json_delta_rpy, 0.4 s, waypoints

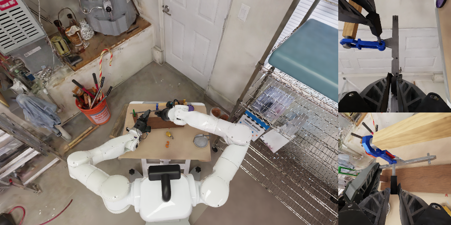R 503 34 217, 43 49 -76, 10 -86 -50, 9. L 546 108 186, 90 -44 0, 0 -1 -100, 11. Camera -99 3 1283, 50 -3 -86, -3 -100 2

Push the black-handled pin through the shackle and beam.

{"right": {"position": {"x": 7.2, "y": 1.4, "z": -0.3}, "rotation": {"roll": 0.1, "pitch": 0.1, "yaw": 0.2}, "grip": 0.00}, "left": {"position": {"x": 0.6, "y": 0.6, "z": -0.1}, "rotation": {"roll": 0.0, "pitch": 0.0, "yaw": 0.1}, "grip": 0.00}}
